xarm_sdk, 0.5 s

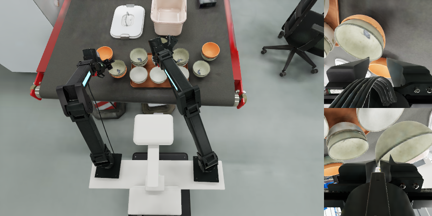R 624 -38 167, 77 -21 -60, 50 79 36, 8. L 539 328 98, 57 -4 -82, -35 89 -29, 35. Camera -42 -40 937, 36 2 -93, 4 -100 -1
right.set_servo_cartesian([624.2, -38.2, 167.3, 148.7, 45.3, 124.2])
right.set_gripper_position(85)
left.set_servo_cartesian([538.8, 327.7, 97.7, -160.5, 29.6, -148.9])
left.set_gripper_position(355)

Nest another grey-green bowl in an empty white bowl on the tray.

right.set_servo_cartesian([623.7, -40.3, 120.9, 150.6, 42.2, 125.4])
right.set_gripper_position(0)
left.set_servo_cartesian([543.4, 327.1, 72.9, -160.9, 29.1, -148.5])
left.set_gripper_position(360)
